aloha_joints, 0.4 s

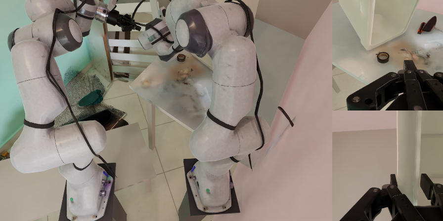R joints 13 26 10 -110 -109 77 47, 677 -273 386, 42 -85 31, 19 -26 -95, 41. L joints 16 47 -23 -74 -50 105 -67, 719 36 240, -6 -91 -42, -100 7 0, 1. Camera -300 -9 916, 58 -7 -81, -7 -100 4
[0.280, 0.828, -0.397, -1.284, -0.879, 1.825, -1.175, 0.01, 0.223, 0.458, 0.173, -1.925, -1.903, 1.350, 0.816, 0.46]

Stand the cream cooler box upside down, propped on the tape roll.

[0.280, 0.828, -0.397, -1.284, -0.879, 1.825, -1.175, 0.00, 0.325, 0.553, 0.179, -2.032, -1.932, 1.108, 0.987, 0.01]
